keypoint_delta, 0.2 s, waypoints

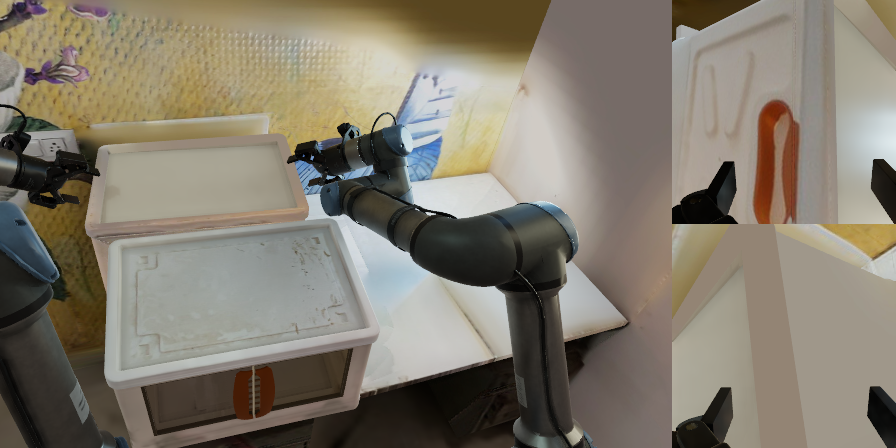R -13 767 1059, -75 59 30, 63 77 5, 88. L -501 765 921, 60 60 52, 59 -78 22, 88. Camera 1043, 7 66 75, 99 -11 0

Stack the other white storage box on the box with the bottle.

R482499496500500500500500500 L519501504
